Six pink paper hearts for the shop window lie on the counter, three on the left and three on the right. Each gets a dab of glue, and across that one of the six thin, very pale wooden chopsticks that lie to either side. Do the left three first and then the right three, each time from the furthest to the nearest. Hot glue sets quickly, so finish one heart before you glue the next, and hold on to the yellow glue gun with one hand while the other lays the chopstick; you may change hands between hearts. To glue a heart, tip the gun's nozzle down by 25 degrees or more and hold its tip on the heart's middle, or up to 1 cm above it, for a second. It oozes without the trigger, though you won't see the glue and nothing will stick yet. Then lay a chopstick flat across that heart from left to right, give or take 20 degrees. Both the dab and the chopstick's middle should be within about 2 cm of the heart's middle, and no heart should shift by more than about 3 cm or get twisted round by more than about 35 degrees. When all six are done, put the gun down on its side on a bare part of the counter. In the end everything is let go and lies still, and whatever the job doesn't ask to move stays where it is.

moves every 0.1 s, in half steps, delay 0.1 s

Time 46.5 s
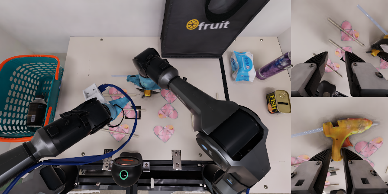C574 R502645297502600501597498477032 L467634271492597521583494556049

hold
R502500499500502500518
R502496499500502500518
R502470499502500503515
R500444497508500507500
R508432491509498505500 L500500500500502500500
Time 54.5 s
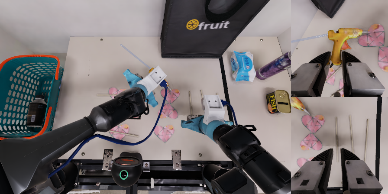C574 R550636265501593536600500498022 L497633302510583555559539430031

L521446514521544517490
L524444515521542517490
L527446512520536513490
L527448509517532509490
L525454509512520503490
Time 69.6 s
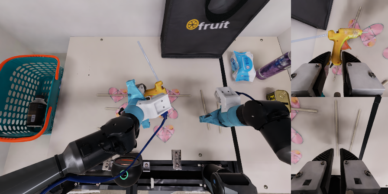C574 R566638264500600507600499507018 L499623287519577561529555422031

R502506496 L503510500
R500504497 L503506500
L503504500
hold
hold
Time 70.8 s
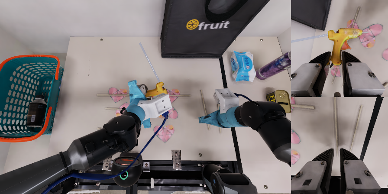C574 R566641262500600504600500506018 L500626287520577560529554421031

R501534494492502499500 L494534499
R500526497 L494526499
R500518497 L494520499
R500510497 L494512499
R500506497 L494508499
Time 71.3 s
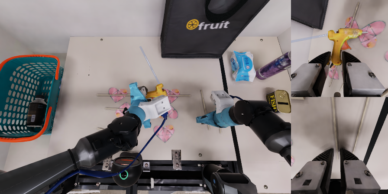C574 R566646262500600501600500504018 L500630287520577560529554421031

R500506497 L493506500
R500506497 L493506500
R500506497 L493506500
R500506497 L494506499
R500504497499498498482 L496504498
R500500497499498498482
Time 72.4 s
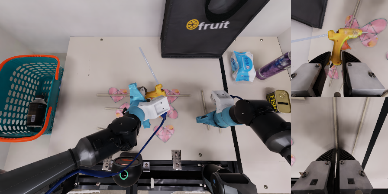C574 R566645261500600500600500504004 L499631287520577560529554421031

R502476503
R501474502
R501472502
R501476502
R501482502
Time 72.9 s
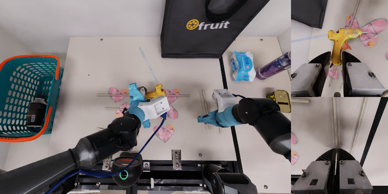C574 R566642261500600500600500504004 L499631287520577560529554421031

R502488503
R502488503
R502488503
R501492502
R501496502
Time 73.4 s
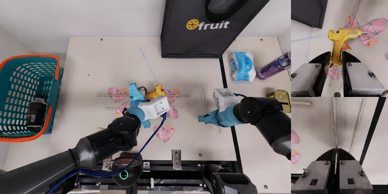C574 R566640262500600500600500504004 L499631287520577560529554421031

hold
hold
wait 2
R498498501502494499497 L500490500
R494498502502490499497 L498482501
R485496507500476500497 L487466490500504500490
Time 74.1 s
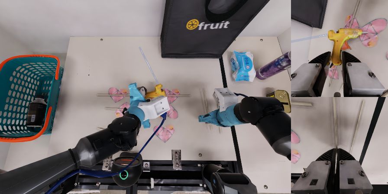C574 R566640262500600501600500506004 L499631287519578560528554421031

R477494510500464500497 L478448481500510500490
R474494512499456498497 L462452464500516500490
R471500512499454498497 L444470450498522504490
R478504507497466500497 L450490455498518504490
R479506506497466500497 L453496453498520504490
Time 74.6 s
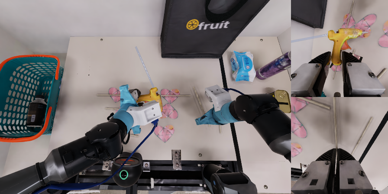C574 R561638264500600502595500532004 L490624280522579558519554418031

R476506508497464500497 L454494447498522501490
R478506507497468500497 L462490451499520498490
R475506509497464500497 L463492452497522500490
R470506510499458498497 L466492453497522500490
R467506513499452498497 L476492463499518498490
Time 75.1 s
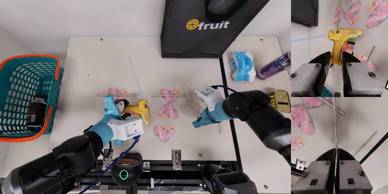C574 R556638266500600502584499554004 L480624271527580553506553416031

R465506514499450498497 L489494476500512497490
R467504516499450498497 L500494490500506497490
R465504514499448498497 L506494495
R465506514499448498497 L508492497
R467508513496448498497 L508492497
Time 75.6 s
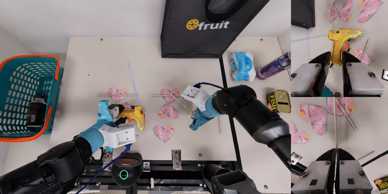C574 R550638269499600502560499580004 L477624268529581551502553415031

R467506513496450498497 L508492497
R467506513498450497497 L506494498
R467506513499450498497 L506496501
R469506512499448498497 L506496501
R469512512498450497497 L506496501
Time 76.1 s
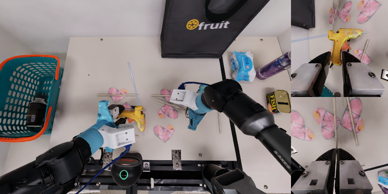C574 R543638272499600502528498596004 L478623268530581551502553415031

R469516509498452497497 L503498500
R479516506497468500497
R486520505497478500497
R488522504500486500497
R490526503500488500497
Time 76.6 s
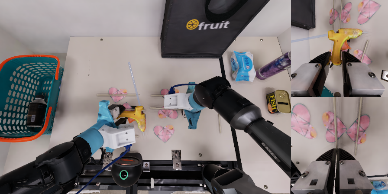C574 R540640273500600500506500600004 L478623268530580551502553415031

R491522505500492500497
R494524499499494498497
R496526495
R496526495
R499524496
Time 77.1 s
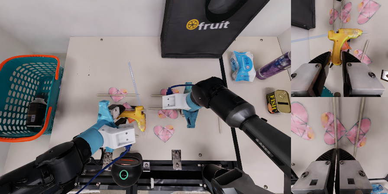C574 R539642274500600501503499600004 L478623268530580551502553415031

R499522496
R499518496
R499516496
R501514494
R500514493
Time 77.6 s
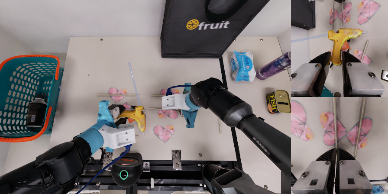C574 R539644274500600501503499600004 L478623268530580551502553415031

R499510496
R499506498
hold
hold
hold
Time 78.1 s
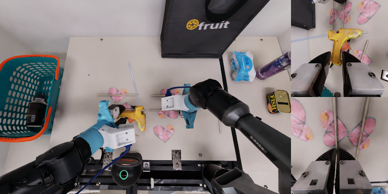C574 R539645274500600500502500600004 L478623268530580551503553415031

hold
R500492500498500501515
R500482500498500501515
R503468498500504500510
R503452498501506502500
R512456496502520503500
R521466494502532503500
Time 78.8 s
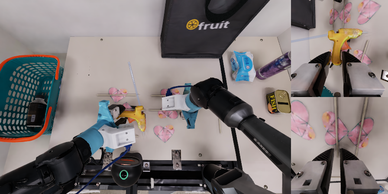C574 R539641273500600500504500600017 L478623268531580551503553415031

R534480492502544503505
R542488486502550503505
R545492480500552503500
R544494481501552504500
R545492483502552503500
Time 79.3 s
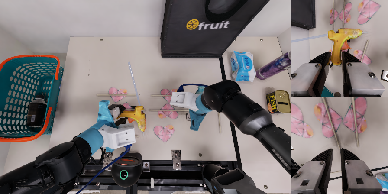C574 R547639271500600501534499594021 L478623268531580551503553415031

R543492484504552505500
R541494484504554505500
R542494486504554505500
R540494487504554505500
R540494487506554505500
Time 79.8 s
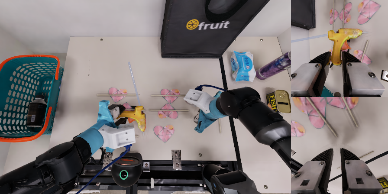C574 R557639267501600501565499576021 L478623268531580551503553415031

R539494488506552505500
R539494488506552505500
R539492488505554506500
R539492488505554506500
R539494488506554505500 L517498502500502500490
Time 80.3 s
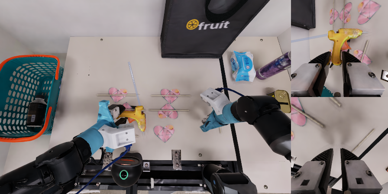C574 R566639264500600503587498549021 L478623268531580551503553415031

R539494488505554504500 L532498506
R535494490505550504500 L556500507498506501490
R530494492505542504500 L570506506498508504490
R525494493505534504500 L572508505498508504490
R516494498505526504500 L552510503500506503490
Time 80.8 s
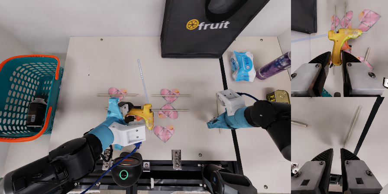C574 R573639261501600504598498520021 L489622270533580550501553415031

R514494499505524504500 L541510501500504503490
R512494499505522504500 L534510502499504506490
R512494499505522504500 L532510503499504506490
R508494501505520504500 L527510502499504506490
R507494502504518502500 L520512500499504506490
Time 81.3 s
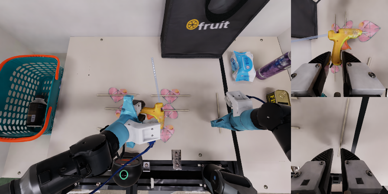C574 R576639260501600505600499508021 L497621271535580550499553415031

R504494502504516502500 L514514499498502507490
R506494501504514502500 L514514499498502507490
R504494502504510502500 L508512497498502507490
R508494501504514502500 L506514495498502507490
R512494499506520501500 L508514497498502507490
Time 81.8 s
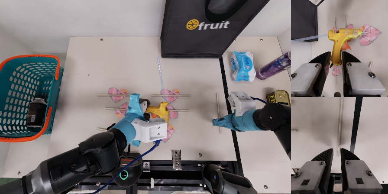C574 R578639259501600505600499501021 L501621272535579550498553416031

R508494501506518501500 L505516496498502507490
R504494502504512502500 L499514496498502507490
R502494503504506502500 L496514495498502507490
R501494504504504502500 L495514494498502507490
R500494503504504502500 L495514494498500507490
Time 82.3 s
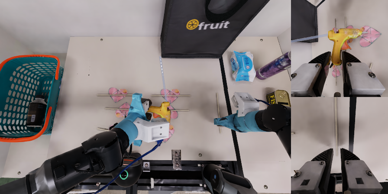C574 R579639259502600505600499495021 L502621272535580549497553416031

R498494504504504502500 L495514494498500507490
R498494504 L495512496
R500496503 L496508498
L499504498
hold
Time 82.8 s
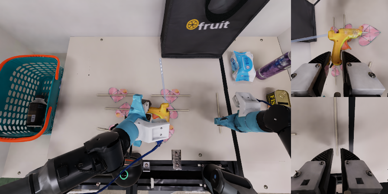C574 R579639259501600506600500493021 L501623271533581548496553415031

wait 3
R500506500 L500506500
R499512498497500500500 L500510500
R499526496493500500500 L500520500
R497538490488502501500 L502528499
R497542487486502501500 L500532497
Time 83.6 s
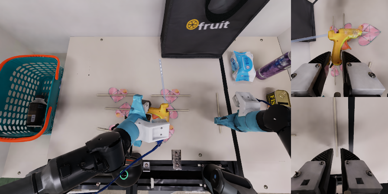C574 R579641259500600505600500492021 L501625271532581548496552415031

R499542488487502500500 L502530496
R498532491492500499500 L502522499
R501526494 L502516499
R501516494 L502510499
R502512493 L502508499
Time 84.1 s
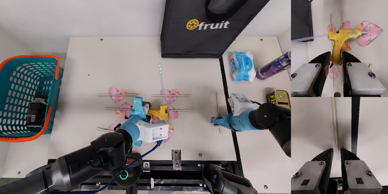C574 R578645259500600502600501490021 L501629271532581549496552415031

R501510492 L499506498
R501510492 L499506498
R501510492 L499504498
R501510492 L500504497
R502504493497498500479
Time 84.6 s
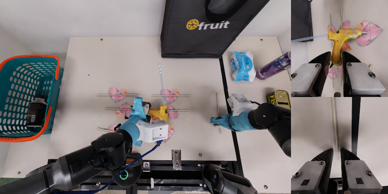C574 R578646259500600501600500491021 L501629271533581549496552415031

R501500494497498500478
R501492494497498500491
R501484494
R502478496
R502474499
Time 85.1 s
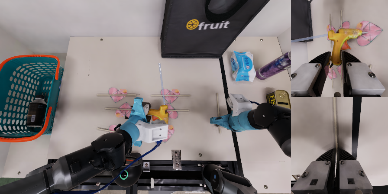C574 R578645258500600501600500491004 L501629271533581549496553415031

R503478500
R503478500
R503476500
R503474500
R503480500
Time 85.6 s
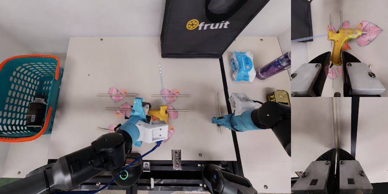C574 R578642258500600501600500491004 L502629271533581549496553415031

R503486500
R503490500
R503490500
R503492500
R503496500
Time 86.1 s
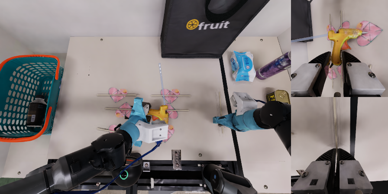C574 R578640258500600501600500491004 L502629271533581549496553415031

hold
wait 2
R496498498500496500497 L500488503
R490498497500490500497 L498476504
R476496495500476500497 L487464523495496496490
R465496494500464500497 L476450544487492493490
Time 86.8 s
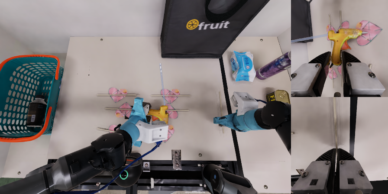C574 R578639258500600501600500496004 L501628271533582548495552415031

R463498491498460501497 L464464565481488489490
R465502487497464500497 L459484572479488489490
R465506484496468501497 L458502573479488489490
R472508486496476501497 L473504554484494489490
R475506487496476501497 L476510554484494489490
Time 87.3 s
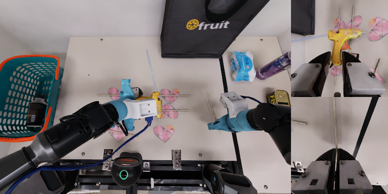C574 R571638258500600502598499520004 L492626284534586539506539408031

R472506486497474500497 L476512561483492488490
R469506486497472500497 L472514572480490487490
R475508487497478500497 L475512557484494489490
R475508487497478500497 L473514554483494491490
R472506486497474500497 L470516556479492489490
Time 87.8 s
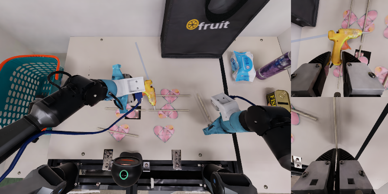C574 R566638257500600502594499535004 L486630296538587531514528405031

R469506486497470500497 L468520563476492488490
R476506485496476501497 L473514551481492489490
R476508485496474501497 L473514551480494487490
R471508485497472500497 L471516555476492485490
R466506486497468500497 L471520560473492485490
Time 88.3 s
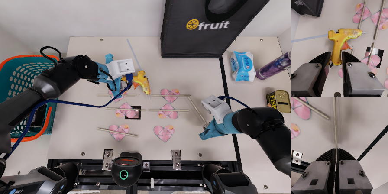C574 R561638256500600502585499552004 L479635308542588522523513403031

R459506483497462500497 L468518557475490484490
R455506484497456500497 L472516549476492485490
R451506482497452500497 L488508527483496488490
R453508481497450500497 L497500510490500490490
R453508481497450500497 L508494497494502492490
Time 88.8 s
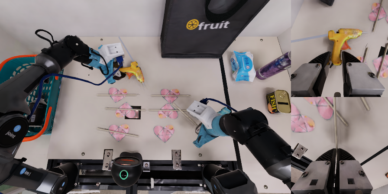C574 R552638254500600502566499575004 L472639319545588515531500405031

R451508482497450500497 L511490494495502494490
R452506484497450500497 L508492497496502495490
R451506485496450498497 L508492497498502494490
R450506488496450498497 L505494496
R449506489499450498497 L503496498
